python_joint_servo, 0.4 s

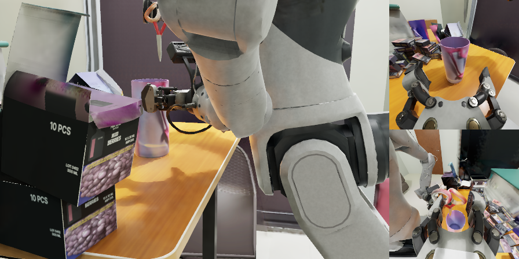R joints 53 -47 -75 -123 -20 -21 -53, 303 -31 360, 0 100 -1, 100 0 4, 54. L joints 65 -32 6 -121 51 40 39, 245 56 162, 77 -64 0, -64 -77 0, 119. Camera -34 892 269, 24 -95 -21, -97 -25 0
right.servo_j([0.927, -0.827, -1.311, -2.142, -0.343, -0.375, -0.932])
right.gripper.move(0.054)
left.servo_j([1.129, -0.557, 0.106, -2.116, 0.887, 0.707, 0.676])
left.gripper.move(0.119)

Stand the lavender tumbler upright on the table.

right.gripper.move(0.030)
left.servo_j([1.163, -0.550, 0.075, -2.122, 0.910, 0.698, 0.663])
left.gripper.move(0.120)
